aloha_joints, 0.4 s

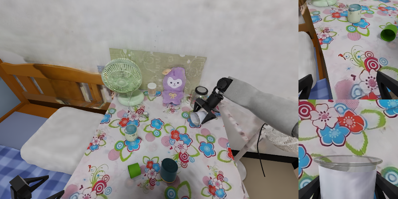R joints -68 -38 80 57 -20 14 84, 682 -205 89, -25 50 -83, 89 46 1, 68. L joints -47 25 35 -127 23 19 45, 337 388 124, 76 -49 -42, -54 -84 0, 89. Torso joints -380. Base. Camera 158 60 683, 75 0 -66, 0 -100 1
[-0.823, 0.435, 0.608, -2.212, 0.405, 0.338, 0.785, 0.99, -1.187, -0.671, 1.400, 0.997, -0.349, 0.252, 1.458, 0.76, -0.380, 0.000, 0.000, 0.000]

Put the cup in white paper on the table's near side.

[-0.823, 0.435, 0.608, -2.212, 0.405, 0.338, 0.785, 1.00, -1.185, -0.676, 1.402, 1.016, -0.347, 0.230, 1.455, 0.73, -0.380, 0.000, 0.000, 0.000]
